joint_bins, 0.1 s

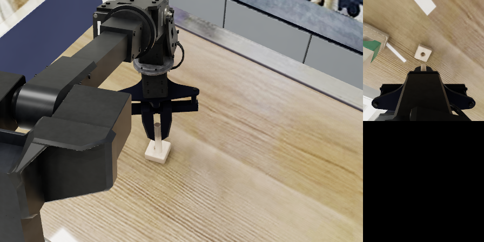R joints 19 17 11 -3 73 -16, 295 89 72, -17 -12 -98, 58 -81 0, 8. Camera 5 -121 584, 50 30 -81, 52 -86 0

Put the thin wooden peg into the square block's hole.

129 130 127 128 127 129 0
